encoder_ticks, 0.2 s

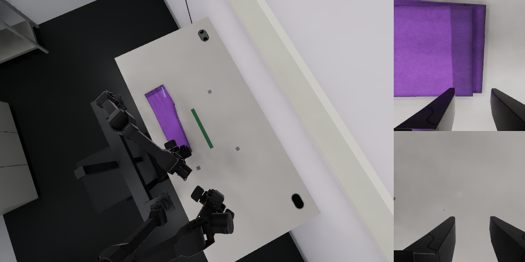R joints -14 74 53 -44 -6 -42, 294 -372 208, 46 2 -89, 46 -86 22, 31. L joints -69 144 126 -69 -7 -66, 202 -123 75, 8 3 -100, -3 -100 -3, 31. Camera 319 -130 879, 5 11 -99, 89 -46 0
1891,2891,2651,1547,1975,1568,31,1264,3682,3486,1258,1967,1303,31

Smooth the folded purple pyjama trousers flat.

1891,2891,2651,1547,1975,1568,32,1264,3682,3486,1258,1967,1303,33
